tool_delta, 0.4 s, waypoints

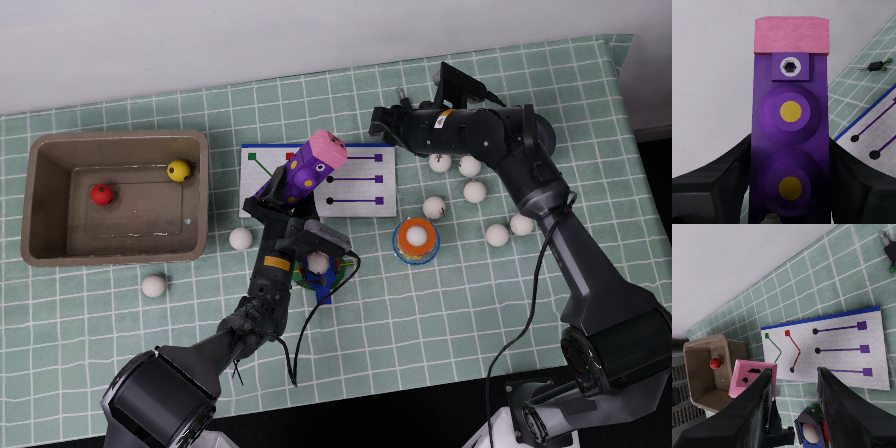R 74 780 321, -52 79 32, 81 58 -11, 31. L -68 859 269, 18 16 97, 70 67 -24, 49. Camera 1002, 0 97 23, 100 0 0

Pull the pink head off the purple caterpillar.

R467460481511490519501 L500500500500500500489
